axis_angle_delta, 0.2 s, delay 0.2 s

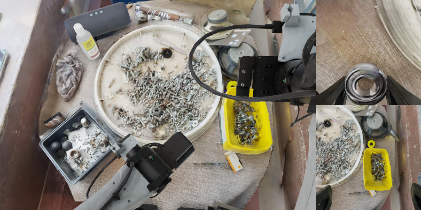R 271 -170 317, 47 0 -88, 1 -100 1, 98. L 121 67 41, 14 18 -97, 75 -66 -2, 51. Camera 58 1 718, 35 6 -93, 8 -100 -4

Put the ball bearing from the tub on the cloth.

right position: 0.0 0.0 0.0
left position: -0.3 0.4 -2.1; rotation: 0.85 -0.12 0.51 2.6; gripper: 3.9
